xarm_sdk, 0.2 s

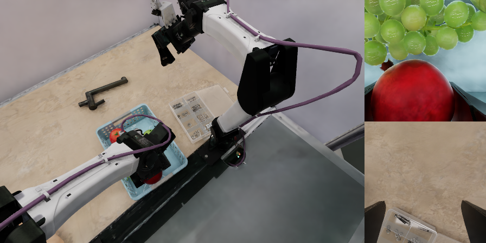R 332 -336 205, 65 23 -72, 26 -96 -6, 89. L 80 -29 43, 25 0 -97, -11 -99 -3, 70. Camera -105 -5 689, 36 -32 -88, -66 -75 0
right.set_servo_cartesian([331.9, -336.5, 204.6, -175.0, -43.6, 11.8])
right.set_gripper_position(850)
left.set_servo_cartesian([79.9, -29.3, 43.5, -178.0, -14.3, -7.0])
left.set_gripper_position(671)

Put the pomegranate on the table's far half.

right.set_servo_cartesian([331.9, -336.5, 204.7, -175.0, -43.6, 11.9])
left.set_servo_cartesian([123.4, -33.9, 110.0, -178.7, -13.8, -6.8])
left.set_gripper_position(540)
